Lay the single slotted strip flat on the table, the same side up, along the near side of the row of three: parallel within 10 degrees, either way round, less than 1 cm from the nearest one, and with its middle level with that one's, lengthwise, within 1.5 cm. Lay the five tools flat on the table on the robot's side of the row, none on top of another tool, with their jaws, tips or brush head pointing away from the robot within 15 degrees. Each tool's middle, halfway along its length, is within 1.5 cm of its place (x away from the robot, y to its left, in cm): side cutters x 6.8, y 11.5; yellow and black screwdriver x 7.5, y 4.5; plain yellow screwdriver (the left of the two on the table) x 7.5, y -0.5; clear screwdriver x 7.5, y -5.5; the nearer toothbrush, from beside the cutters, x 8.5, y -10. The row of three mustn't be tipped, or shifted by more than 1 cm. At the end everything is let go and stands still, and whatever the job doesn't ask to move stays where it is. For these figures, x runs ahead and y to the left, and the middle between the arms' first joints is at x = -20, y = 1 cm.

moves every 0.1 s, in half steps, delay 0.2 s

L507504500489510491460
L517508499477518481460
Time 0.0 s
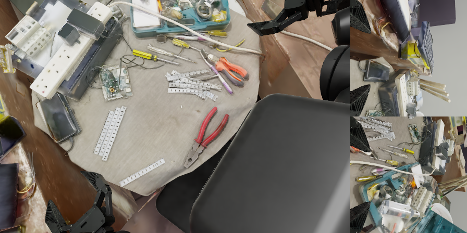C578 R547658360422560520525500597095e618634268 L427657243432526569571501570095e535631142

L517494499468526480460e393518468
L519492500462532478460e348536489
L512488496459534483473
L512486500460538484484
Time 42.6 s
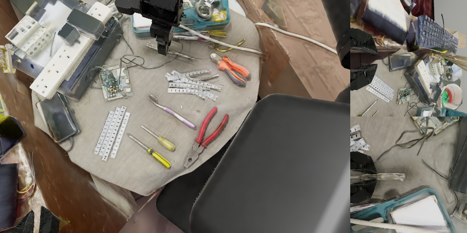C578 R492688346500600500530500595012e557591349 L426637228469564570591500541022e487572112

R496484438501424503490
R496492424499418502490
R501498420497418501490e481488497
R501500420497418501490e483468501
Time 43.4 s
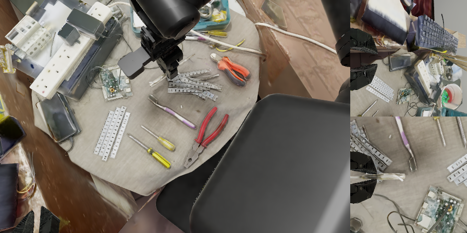C578 R493684322499600499433500574012e551584349 L426637228469564570591500541022e487572112

R510498435503418499490
R510498435503418499490
R509498437503418499490
R511498438503418499490e462466481
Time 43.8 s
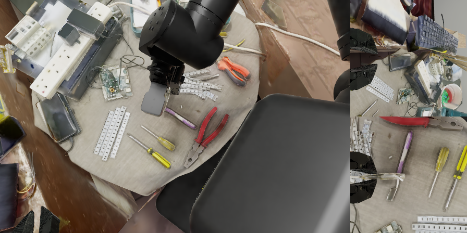C578 R494684307499600499403499522012e545572348 L426637228469564570591500541022e487572112

R509500437503418499490e462474478
R511504434501420498490
R510502435502420497490
R508522443504426498490
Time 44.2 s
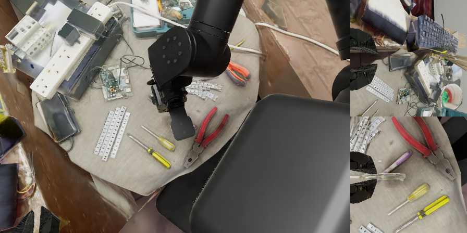C578 R495684293499600499407499463012e537565343 L426637228469564570591500541022e487572112

R502544449503430499490e441518463
R508554469501458498490e461540480
R510554488499488497490
R508532495
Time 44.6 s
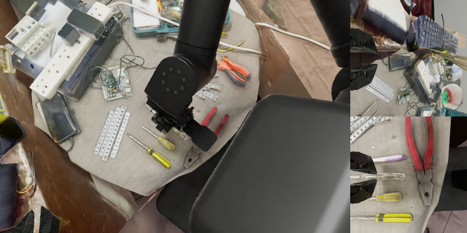C578 R495688281499600500437499422012e526564336 L426637228469564570591500541022e487572112

R504512498
R501504498
hold
hold
